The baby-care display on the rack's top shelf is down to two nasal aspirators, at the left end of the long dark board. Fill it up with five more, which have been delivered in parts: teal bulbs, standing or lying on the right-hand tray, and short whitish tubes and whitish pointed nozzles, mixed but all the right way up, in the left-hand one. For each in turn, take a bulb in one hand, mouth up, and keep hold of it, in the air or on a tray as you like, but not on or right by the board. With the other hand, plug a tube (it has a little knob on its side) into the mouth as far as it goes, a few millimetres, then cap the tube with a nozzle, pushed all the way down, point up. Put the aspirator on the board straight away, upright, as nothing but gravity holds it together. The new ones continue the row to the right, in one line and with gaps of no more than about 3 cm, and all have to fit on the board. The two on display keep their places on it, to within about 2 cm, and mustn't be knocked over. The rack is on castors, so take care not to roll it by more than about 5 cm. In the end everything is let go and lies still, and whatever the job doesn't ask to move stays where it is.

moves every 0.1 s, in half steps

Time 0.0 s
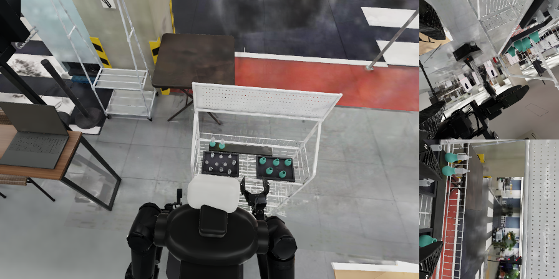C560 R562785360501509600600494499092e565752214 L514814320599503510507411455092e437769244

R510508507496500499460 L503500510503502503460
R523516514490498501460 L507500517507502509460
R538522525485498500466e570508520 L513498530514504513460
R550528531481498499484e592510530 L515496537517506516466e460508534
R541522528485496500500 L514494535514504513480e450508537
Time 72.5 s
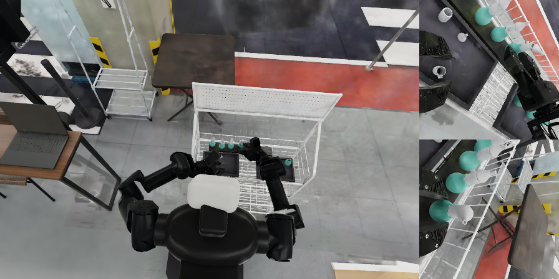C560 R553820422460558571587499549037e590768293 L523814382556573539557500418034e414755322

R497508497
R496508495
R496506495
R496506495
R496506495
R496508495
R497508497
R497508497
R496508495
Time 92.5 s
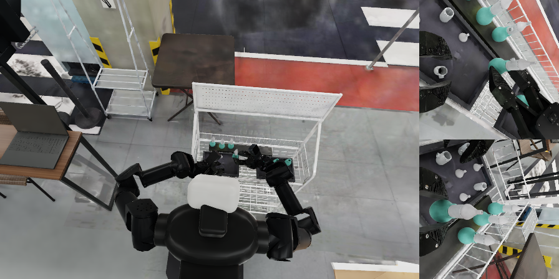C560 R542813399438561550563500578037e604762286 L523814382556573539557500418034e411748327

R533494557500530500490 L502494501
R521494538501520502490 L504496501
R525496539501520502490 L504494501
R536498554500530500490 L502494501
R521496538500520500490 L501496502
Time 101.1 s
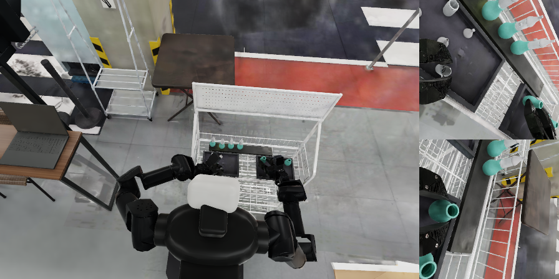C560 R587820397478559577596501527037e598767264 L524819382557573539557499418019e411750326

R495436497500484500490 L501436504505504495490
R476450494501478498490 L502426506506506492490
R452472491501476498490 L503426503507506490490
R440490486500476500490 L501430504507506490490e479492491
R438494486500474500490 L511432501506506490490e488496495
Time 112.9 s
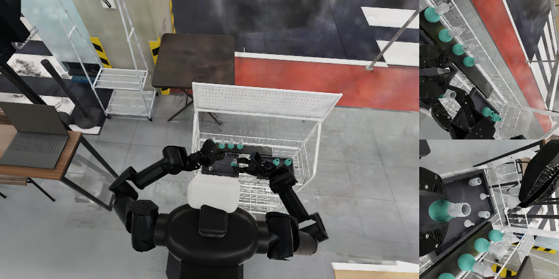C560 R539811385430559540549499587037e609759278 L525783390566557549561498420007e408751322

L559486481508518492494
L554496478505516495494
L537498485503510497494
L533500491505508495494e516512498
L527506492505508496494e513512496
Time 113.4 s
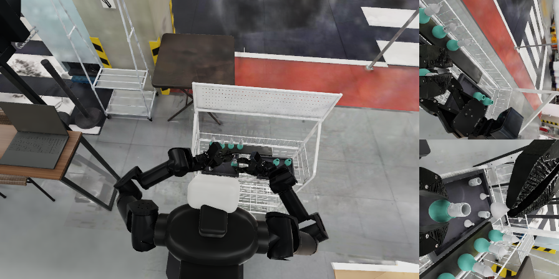C560 R539811385430559540549499587037e609759278 L537781386575550543550500413007e412752324

L520510490501508498494
L516506491501506498494
L513504496502504499494
L511502495
L504506501
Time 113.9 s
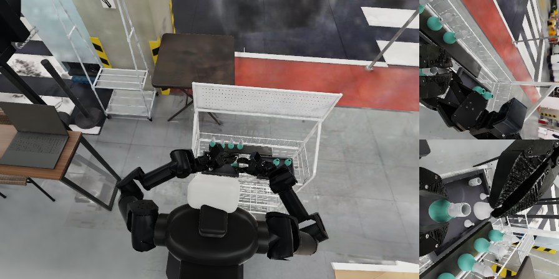C560 R539811385430559540549499587037e609759278 L541783384578548541546501411007e414753324

L501510502
L500514500499502498494
L499512498
L496510501
hold
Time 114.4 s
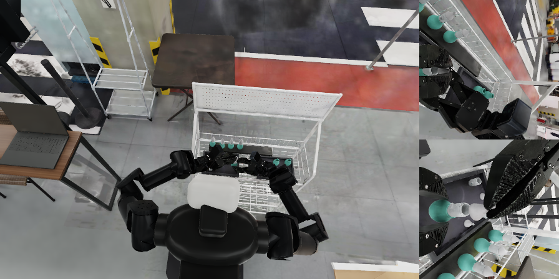C560 R539811385430559540549499587037e609759278 L541785384578547540545500411007e413754323

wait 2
L496504499
L493508496501500498494
L490512494503500495494
L489516491
L492516494
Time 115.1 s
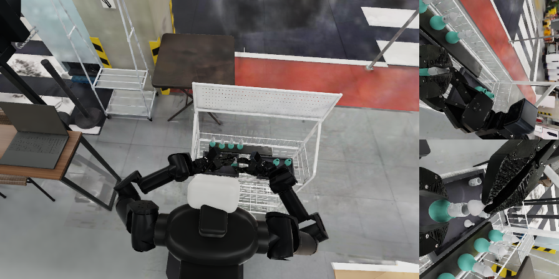C560 R539811385430559540549499587037e609759278 L539787384579545541545500411007e411754320

L497512497
L499510498
L499510498
L502506501
L505502503
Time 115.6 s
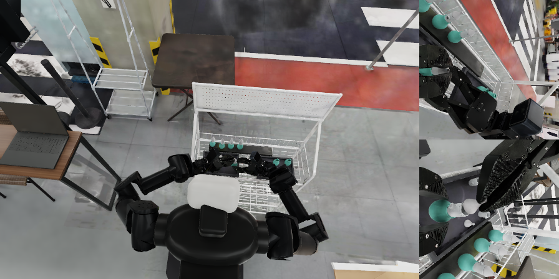C560 R539811385430559540549499587037e609759278 L539789384580545540545500411007e411755320

L507500504
L505500505
L505500503499500502494
L506502500497500505494
L503502503493500512494
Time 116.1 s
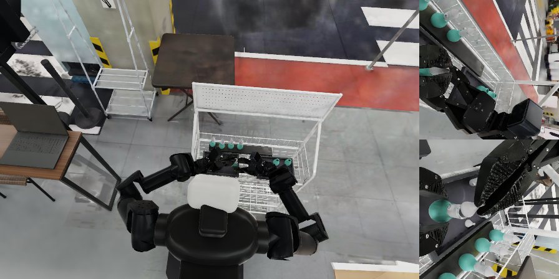C560 R539812385430560539549500587037e609759278 L541790384578548539545500411007e414755322

L500502508492500517494
R501496502 L500502508491500521494
R501496502 L499504504488498524494
R501496502 L499506504487498527494
R501496502 L499510504485500529494
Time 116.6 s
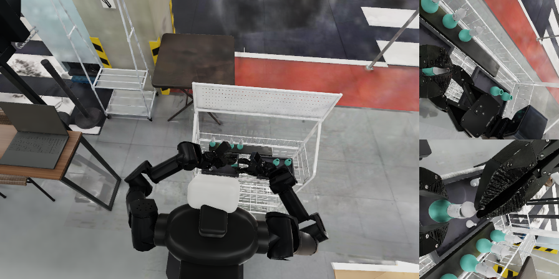C560 R540812384430560539549500587037e609759278 L542790384566567534546500411007e424751331

R499494502 L497508505491500519494
R499494502 L497506503498500507494
R499494502 L494508502
R499494502 L494508500
R499494502 L494508500
R499494502 L494508500
R499494502 L494508500
R499494502 L494508500
R499496502 L494502500
R499496502 L494496502
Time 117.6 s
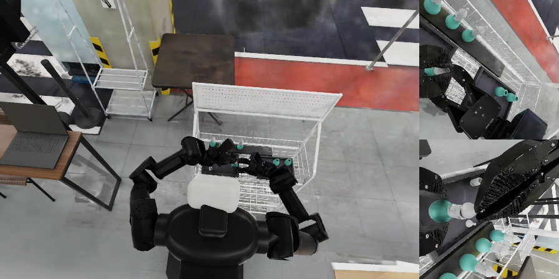C560 R539811385430560540549500587037e609759278 L542789385563570532545500411007e427750334

L496494501504500493494
L498492501508500483494
R503510495 L492502492510500476494
R503512495 L491502490513502471494
R503510495 L487510485513502471494
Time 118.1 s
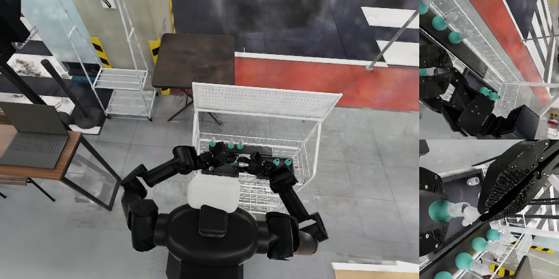C560 R539810385429558540549499587037e609759278 L541786386576552539545500411007e417753326

R503512495 L489510484513500471494
R503512495 L491514482510500476494
R503512495 L492516486507500481494
R503512495 L494514493502500491494
R503512495 L495512495
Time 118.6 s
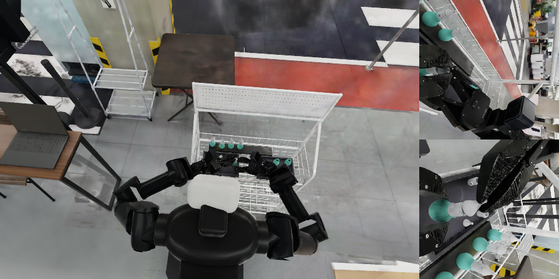C560 R539810385430559540549499587037e609759278 L540787383584535542545499411007e409757315

R501508496 L498504499
R501506498 L498504501
R501504498
R501504498
R501504498
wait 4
L498498499502500499494
L494494500504500499494
L494496500
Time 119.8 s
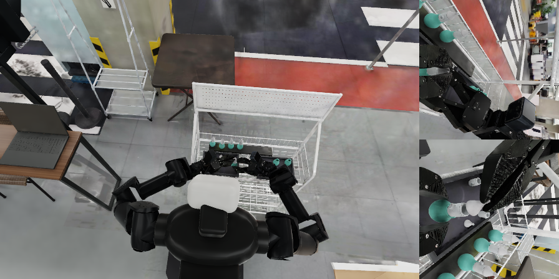C560 R539811385430559540549499587037e609759278 L539788384584535542545500411007e409757315

L497500497
L499504498
L499506498
L502504499
L506500500
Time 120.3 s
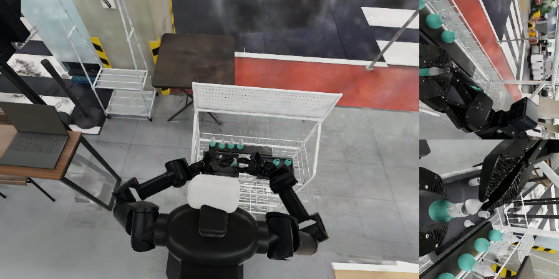C560 R539811385430559540549499587037e609759278 L538789383584535542545500411007e408757314

L509498502
L509498502
L507496504498500507494
L507496504494500514494
L508490506494500516494
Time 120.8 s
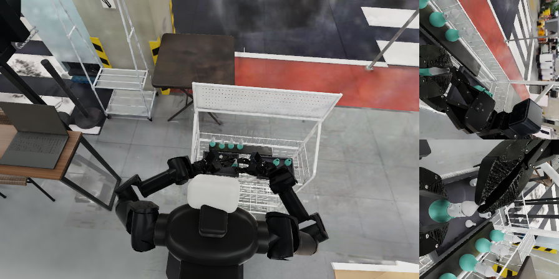C560 R539812384430560540549500587037e609759278 L540790384581542541545499411007e411756318

R499496502 L506490507494500516494
R499496502 L504490505498500509494
R499496502 L504490505
L502494499
L502494499
L502494501
L502496501
L502496501
L502496501
L502496501
L502494501
L500496500
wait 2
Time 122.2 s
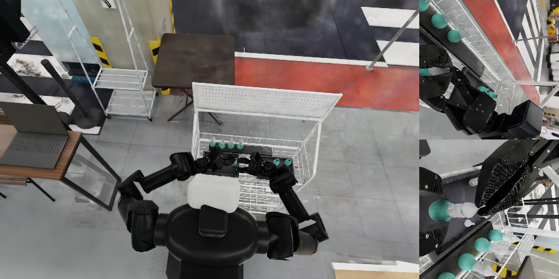C560 R539811385430559540549499587037e609759278 L540789384578548540545500411006e414755322

L502498501497500505494
L505496503495500512494
L508492506494500514494
L506492507492500515494
L504494507492500515494
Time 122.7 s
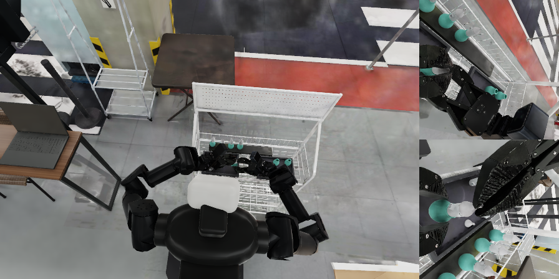C560 R539811385430559540549499587037e609759278 L541790384572559536545500411006e419753328

L504496507494500514494
L504498507494500514494
L505500505494500514494
L503502503495498512494
L501504504494500510494
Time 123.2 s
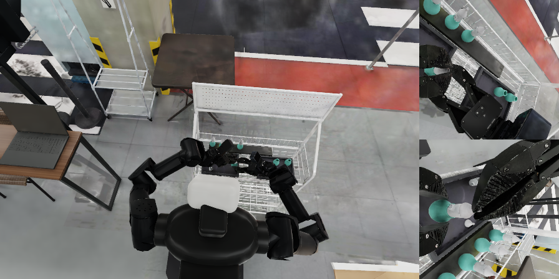C560 R539811385430559540549499587037e609759278 L542790385564570533545500411006e428750334

L499504502496500507494
hold
hold
hold
hold
L498502501500500500520
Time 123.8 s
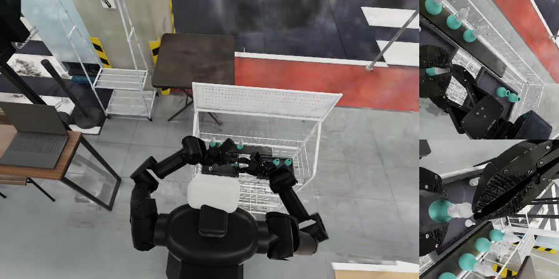C560 R539811385430559540549499587037e609759278 L542790385562572532545500411007e430750335

L498502501500500500520
L500500500500500500516
R502504499 L502500499500500500506
R502504499
R502504499
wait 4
L495486495
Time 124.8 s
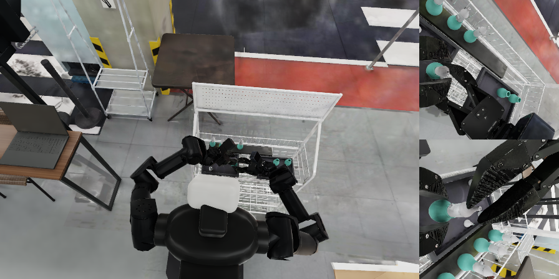C560 R539811385430559540549499587037e609759278 L541790385562572532545500411024e430750335

L490476494
L473478508499492498510
L455488519500482500510
R509500510500504500490 L449516527500472500507
R518500520500510500490 L455536531499466498500e479524471
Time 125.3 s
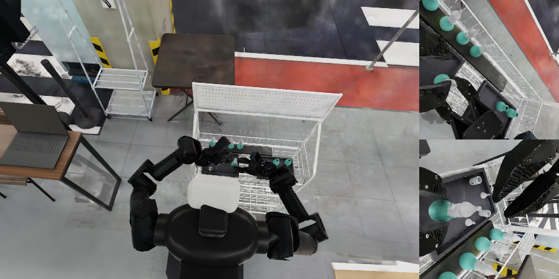C560 R540812386431559541551499586037e608760278 L533789389557571542559501419033e427753331

R515498517501508502490 L469534517496478499500e482510482
R525496530501514502490 L469538517497478503500
R543498548500522500490 L463540529498468501500
R534494538500518500490 L473536516498478499500
R534492540501518502490 L475532515498480501500
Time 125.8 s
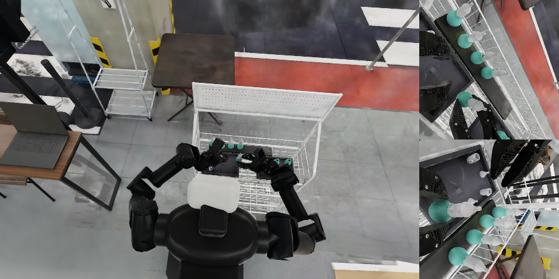C560 R548812394437559550563500578037e606761279 L525797395546572552575500434033e426758325

R541494551501522502490 L468532526498474501500
R548494553502524499490 L469536521498476499500
R546492553502524499490 L467536522498474501500
R547494555500526500490 L465536524498472501500
R546492553501524502490 L471534523498476501500
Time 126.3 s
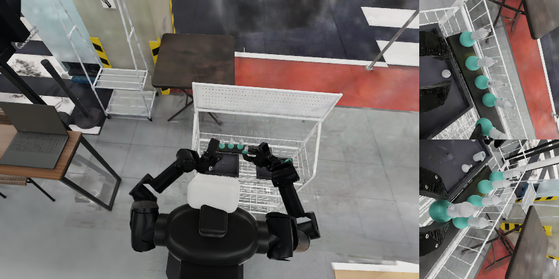C560 R558812406449560562577500564037e603763283 L518805401533572561588500452033e427762320

R544496554501522502490 L469536521498476501500
R544500554500522500490 L471532521500476500500
R536500548502518499490 L473530516498480501500
R523498531502512499490 L486520510498488499500
R510510520 L488512510500490500500
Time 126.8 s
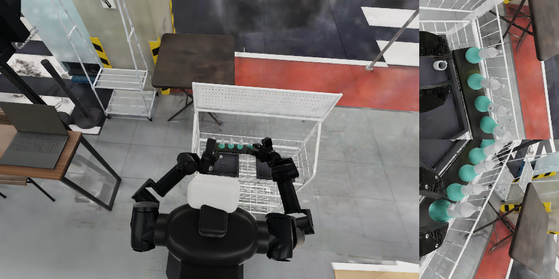C560 R567813417460559570587500550037e598765288 L511812407521573565595500469033e430766316

R503516518 L490510507500492500500
R500520515 L491510505498494501500
R497516511 L491508505500494500500
R496512509 L493506504e491494505
R497510505 L496506501e490492509
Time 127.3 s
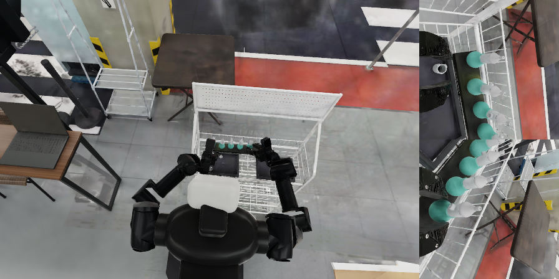C560 R568818420461560570587500549037e596765291 L510813408519573566596500473033e430766316

R499510502 L495504504
R499508502
R499508502
R499506502
R499502502
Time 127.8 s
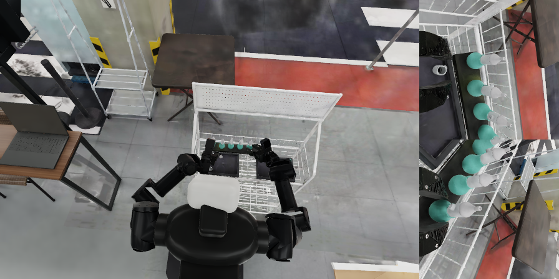C560 R568821420461560570587500549037e596765291 L509814408518573566596500473033e430765316

hold
hold
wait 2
R498498501500500500514
R498498501500500500513
R498500501500500500511
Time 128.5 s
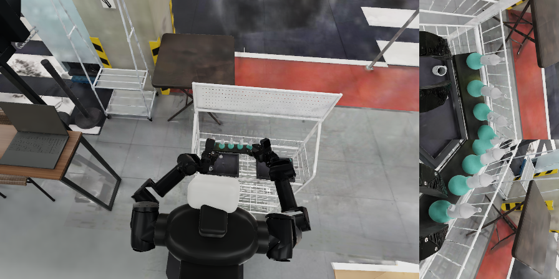C560 R567821420460559570587500549046e596765291 L509814408518573566596500473033e430765316

R500498500500500500505
R506488492
R512480484
R532466466500504500500
R544456450500508500500
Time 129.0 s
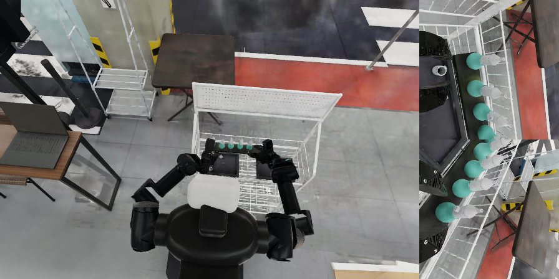C560 R571816415461560570588501548049e599765286 L509814408518573566596500473033e430765316

R558466455502512499500
R562480464502512499500
R567490465500512500500
R549492476500508500500
R549496476500508500500
